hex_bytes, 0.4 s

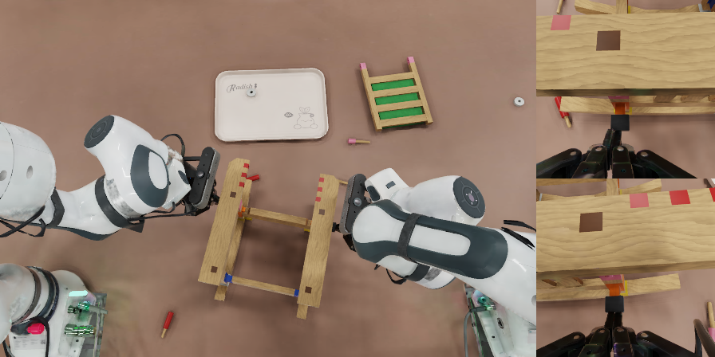R 147 940 229, -43 90 9, 23 2 97, 0. L -145 941 294, 45 89 -8, -22 2 -98, 0. Camera 1034, -2 94 35, 100 2 0

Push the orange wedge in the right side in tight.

7D58007B88067F7807FFF7AD7FB75E800800800FFF
